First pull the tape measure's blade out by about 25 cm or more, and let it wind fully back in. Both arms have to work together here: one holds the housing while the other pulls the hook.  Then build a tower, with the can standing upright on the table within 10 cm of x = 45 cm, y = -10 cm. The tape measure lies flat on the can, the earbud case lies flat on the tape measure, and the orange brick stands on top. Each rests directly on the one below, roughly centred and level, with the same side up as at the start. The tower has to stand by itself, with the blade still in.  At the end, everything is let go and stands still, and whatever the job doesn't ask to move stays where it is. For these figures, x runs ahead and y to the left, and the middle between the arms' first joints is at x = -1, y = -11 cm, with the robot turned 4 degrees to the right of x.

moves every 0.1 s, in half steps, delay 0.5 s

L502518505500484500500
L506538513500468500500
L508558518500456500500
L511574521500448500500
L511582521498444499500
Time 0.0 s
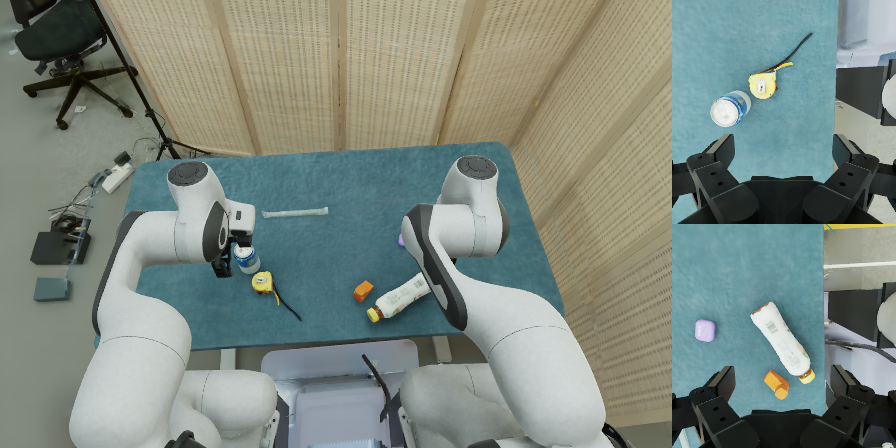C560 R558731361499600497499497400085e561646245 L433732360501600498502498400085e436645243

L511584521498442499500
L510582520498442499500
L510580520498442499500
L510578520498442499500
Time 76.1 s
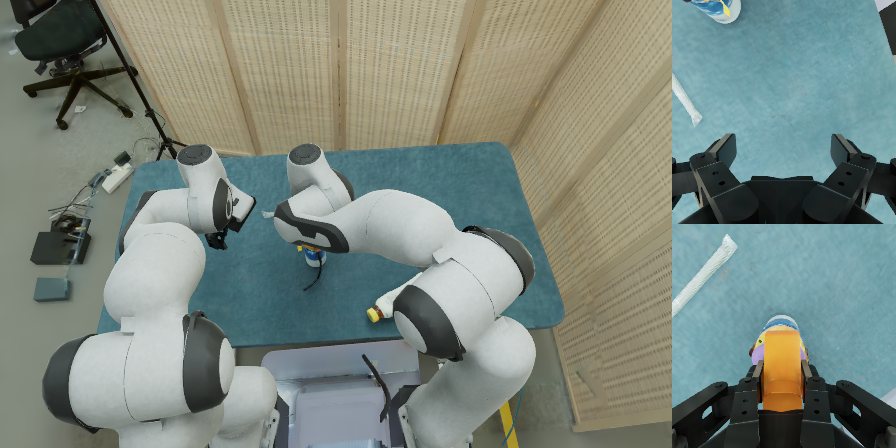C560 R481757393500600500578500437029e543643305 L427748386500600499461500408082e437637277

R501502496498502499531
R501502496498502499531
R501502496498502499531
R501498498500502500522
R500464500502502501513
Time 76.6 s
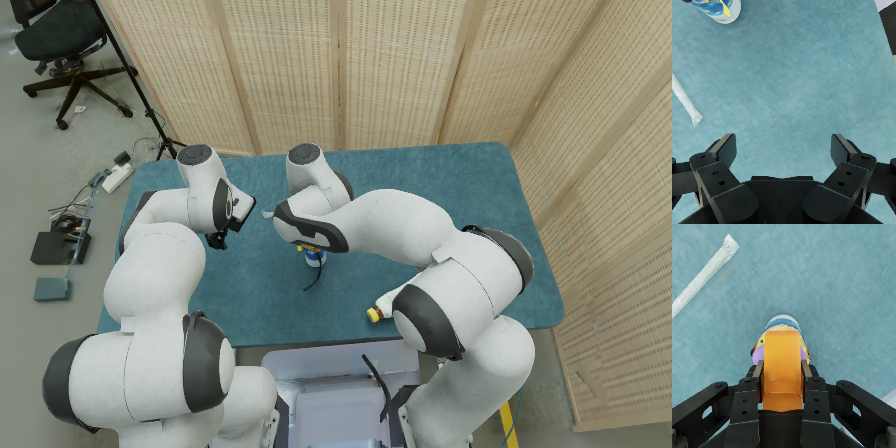C560 R480757393499600500578501437029e543643306 L427748386500600499461500408082e437637277

R500432500
R504392495
R509360488
R522348468
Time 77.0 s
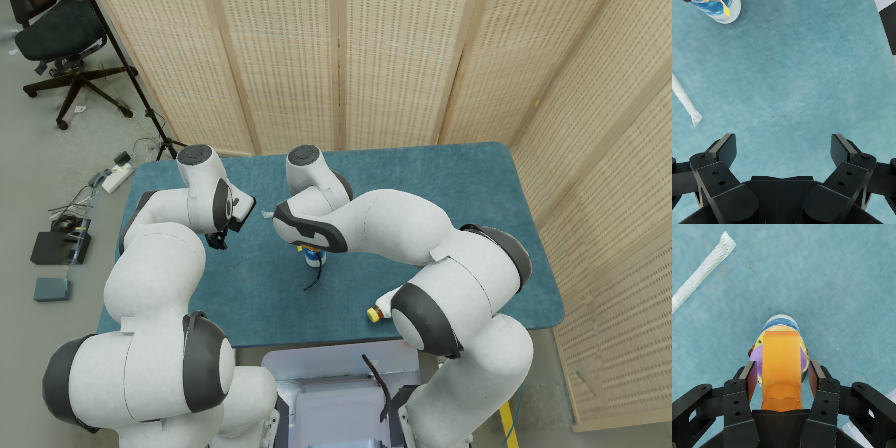C560 R481759393500600499578499437056e543643306 L427748386500600499461500408082e437637277

R535348449
R544372437
R548396432
R539438446
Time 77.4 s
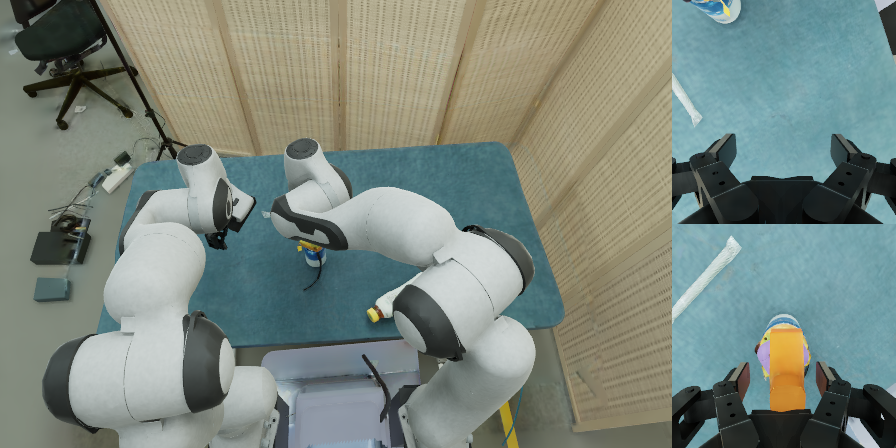C560 R480749394500600499578500437060e545642303 L427748386500600499461500408082e437637277

R529472460
R519494471
R514504479
R511502483
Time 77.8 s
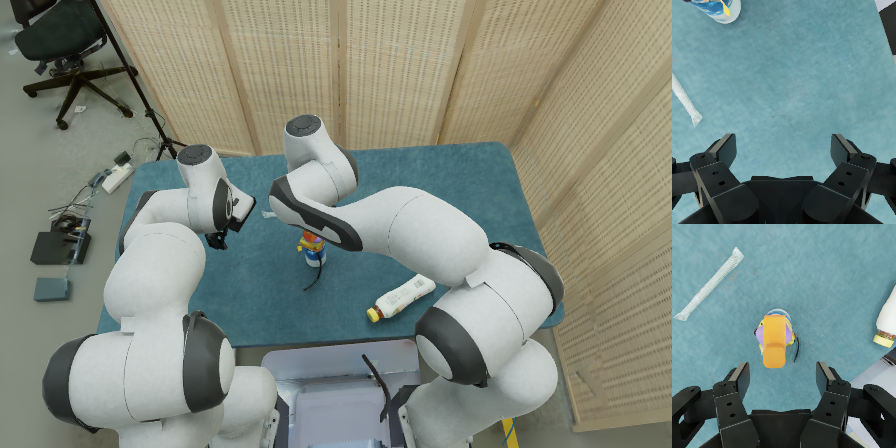C560 R483731390500600500578500437060e550639295 L427748386500600499461500408082e437637277

R509498486
R506492489
R503492492
R501494496
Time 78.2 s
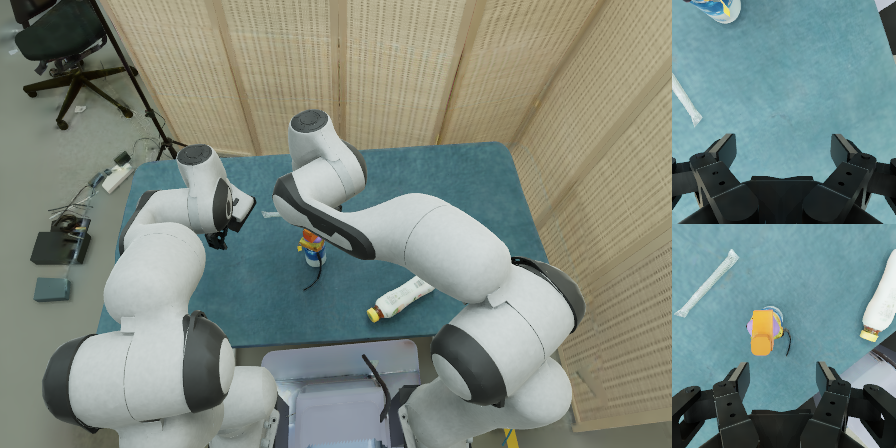C560 R486725386500600500578500437060e554638290 L427748386500600499461500408082e437637277

hold
hold
R497504503
R497504503
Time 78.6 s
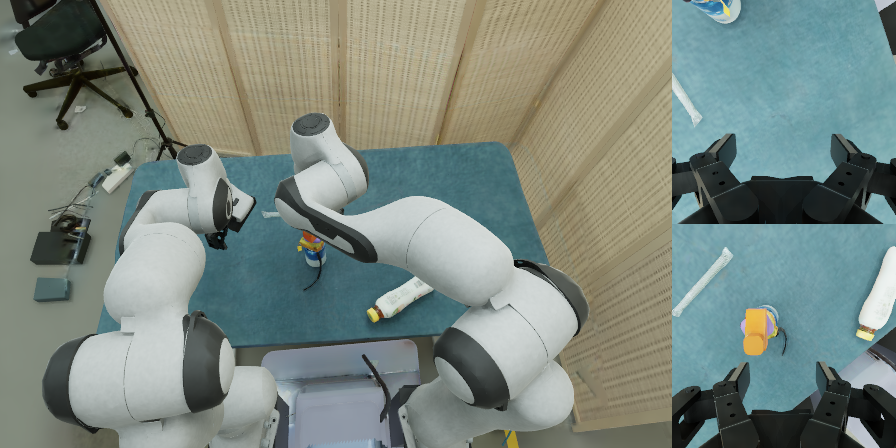C560 R487725384500600500578500437060e555638288 L427748386500600499461500408082e437637277

R496502505
R496502505
R496502505
R496502505
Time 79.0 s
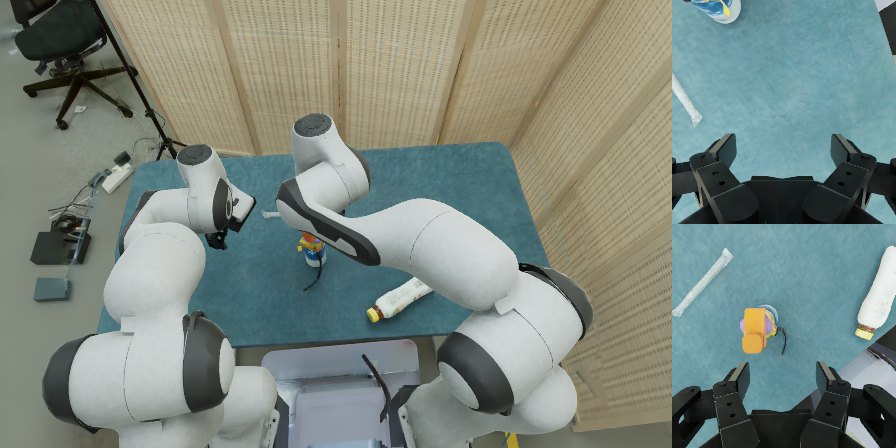C560 R487725383500600500577500437060e555638287 L427748386500600499461500408082e437637277

R496502505
R496502505
R496500505
R496498505
R497498503
R497498503
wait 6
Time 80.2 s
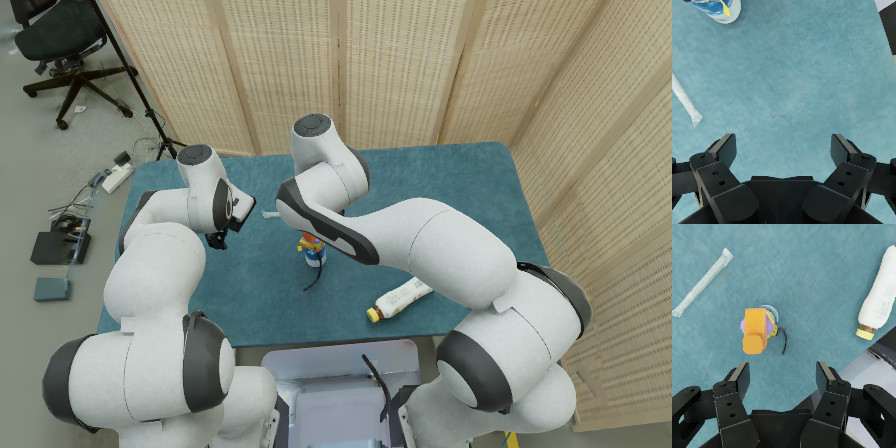C560 R487725384500600500577500437060e555638288 L427748386500600499461500408082e437637277

hold
hold
hold
hold
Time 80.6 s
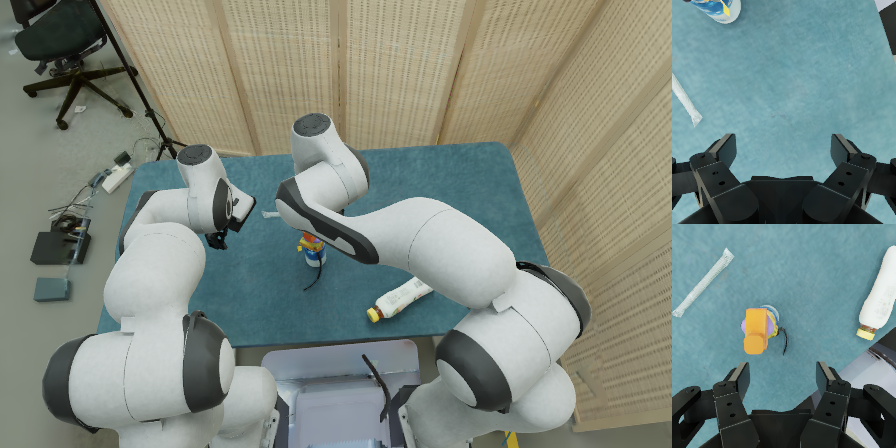C560 R487725384500600500577500437060e555638288 L427748386500600499461500408082e437637277

hold
hold
hold
hold
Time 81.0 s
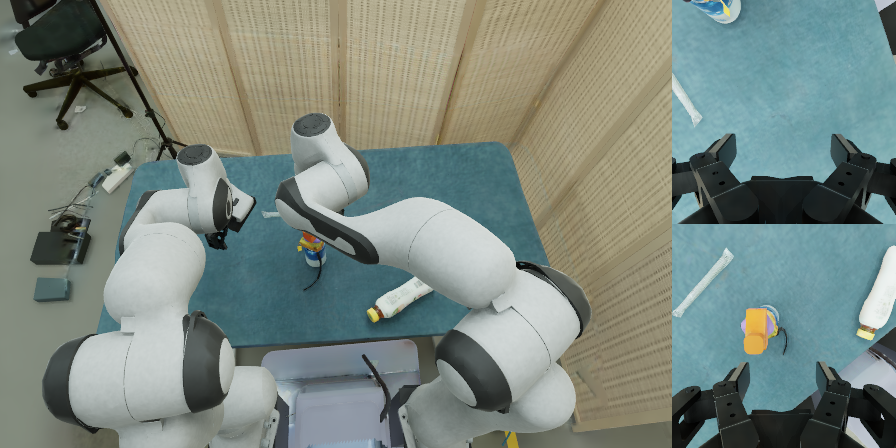C560 R487725384500600500577500437060e555638288 L427748386500600499461500408082e437637277

hold
hold
hold
hold
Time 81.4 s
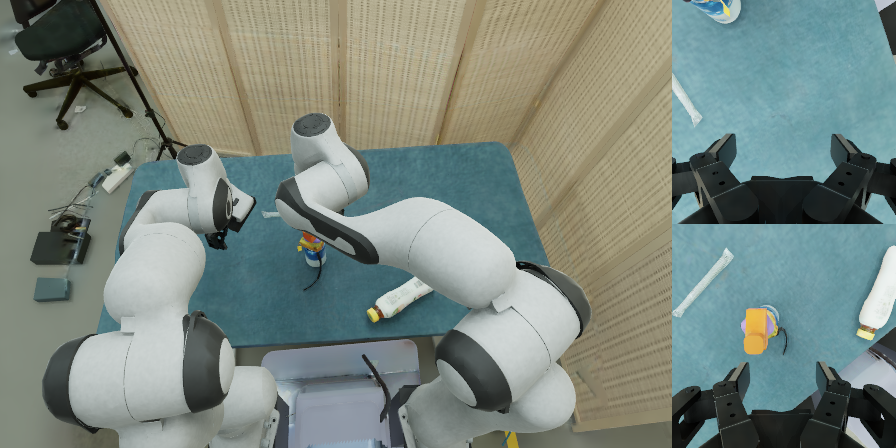C560 R487725384500600500577500437060e555638288 L427748386500600499461500408082e437637277

done
